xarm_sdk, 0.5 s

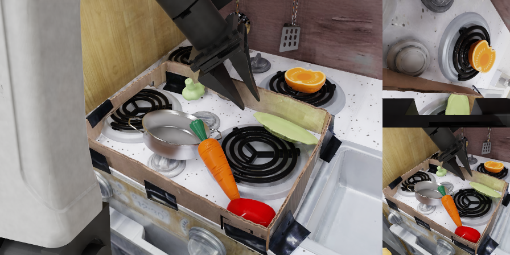R 341 7 51, 21 -55 -81, 38 -72 58, 23. Camera -20 -160 340, 61 45 -65, 55 -83 -7
arm.set_servo_cartesian([341.3, 6.8, 50.6, 144.1, 3.2, 25.8])
arm.set_gripper_position(270)

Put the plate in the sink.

arm.set_servo_cartesian([336.6, -9.7, 40.0, 144.4, 2.4, 25.3])
arm.set_gripper_position(271)
